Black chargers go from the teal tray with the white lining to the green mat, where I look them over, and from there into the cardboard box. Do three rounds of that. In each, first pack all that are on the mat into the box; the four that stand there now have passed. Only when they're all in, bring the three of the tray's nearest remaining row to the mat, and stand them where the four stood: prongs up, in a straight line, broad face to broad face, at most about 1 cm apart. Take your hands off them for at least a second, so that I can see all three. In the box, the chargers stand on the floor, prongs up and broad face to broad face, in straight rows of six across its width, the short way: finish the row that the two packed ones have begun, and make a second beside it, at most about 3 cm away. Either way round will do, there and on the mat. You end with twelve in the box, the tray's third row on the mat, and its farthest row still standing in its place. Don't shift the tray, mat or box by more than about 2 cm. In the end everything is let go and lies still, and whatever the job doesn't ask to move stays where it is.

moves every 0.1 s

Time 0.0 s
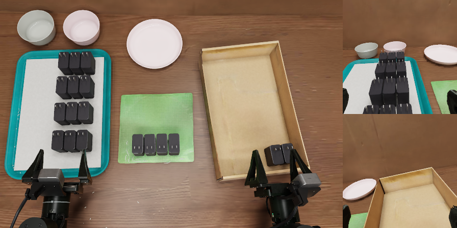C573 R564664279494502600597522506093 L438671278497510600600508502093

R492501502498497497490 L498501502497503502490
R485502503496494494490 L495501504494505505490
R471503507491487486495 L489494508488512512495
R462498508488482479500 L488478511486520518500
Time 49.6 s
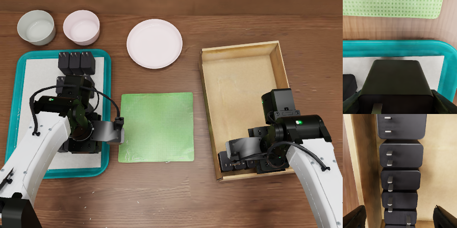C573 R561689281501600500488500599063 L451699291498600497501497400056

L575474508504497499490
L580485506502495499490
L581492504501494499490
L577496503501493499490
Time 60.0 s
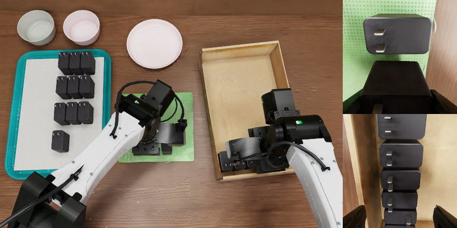C573 R561689281501600500488500599063 L488700291499600498502498400056

L498503498
L498503498
L499503499
hold
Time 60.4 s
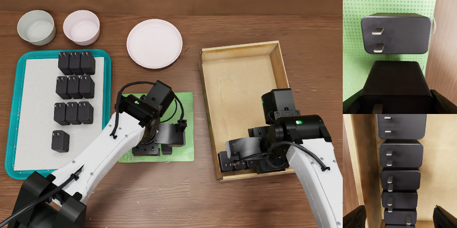C573 R561689281501600500488500599063 L487700290498600497502498400056

hold
hold
hold
hold
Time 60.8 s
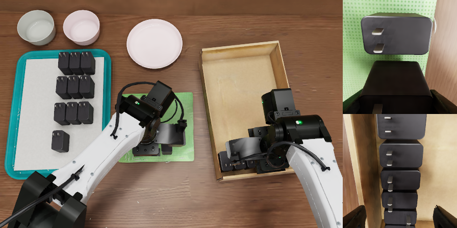C573 R561689281501600500488500599063 L487700290498600498503498400056

hold
L503504500
L506508500
L510514500
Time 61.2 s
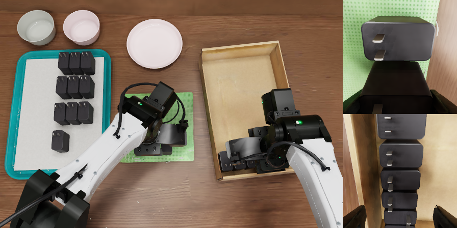C573 R561689281501600500488500599063 L489702291498600498503498400056

L511517500
L508515499
L504510499
L501504500
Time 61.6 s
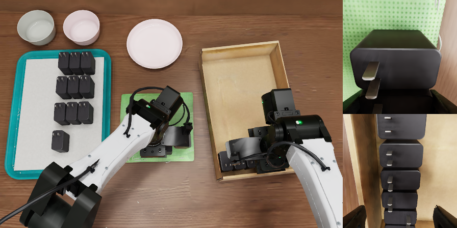C573 R561689281501600500488500599063 L491707290497600498503498400056

hold
hold
hold
L503491505502499498528
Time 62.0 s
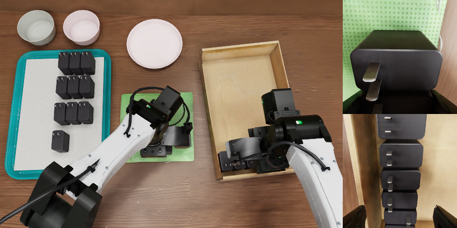C573 R561689281501600500488500599063 L491707290497600498503498400060

L505482509505499497528
L504470510505499496519
L502459511506499496500
L494436513507498496500
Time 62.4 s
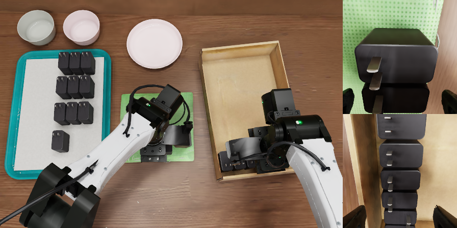C573 R561689281501600500488500599063 L491703290497600496504497400083

L485418513507497496500
L457433511507497496500
L432459508507498496500
L412482500504501499500
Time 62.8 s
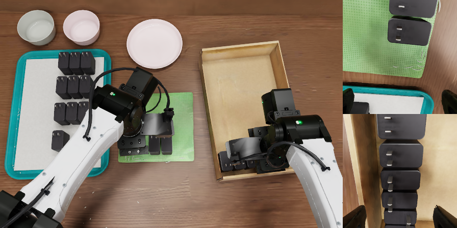C573 R561689281501600500488500599063 L476687292499600500511500401082

L409493494501504501500
L412493496502506501500
L413491498503507500500
L415492502504508500500
